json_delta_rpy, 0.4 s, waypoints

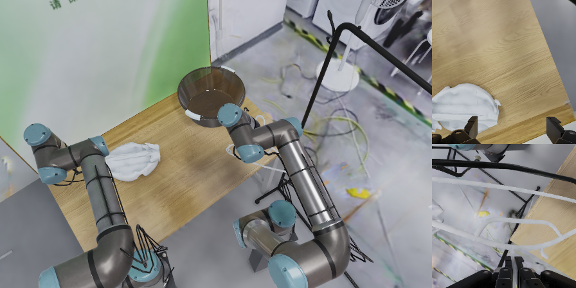R 265 -292 414, 12 -54 -84, 70 65 -31, 7. L 453 449 325, 18 -4 -98, 13 99 -2, 87. Camera -333 123 1467, 50 -18 -84, -35 -94 0

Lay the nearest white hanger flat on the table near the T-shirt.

{"right": {"position": {"x": 42.6, "y": 137.1, "z": -96.1}, "rotation": {"roll": 17.3, "pitch": 11.6, "yaw": 22.3}, "grip": 0.00}, "left": {"position": {"x": -0.1, "y": 0.1, "z": 0.0}, "rotation": {"roll": 0.1, "pitch": 0.5, "yaw": 0.4}, "grip": 1.00}}
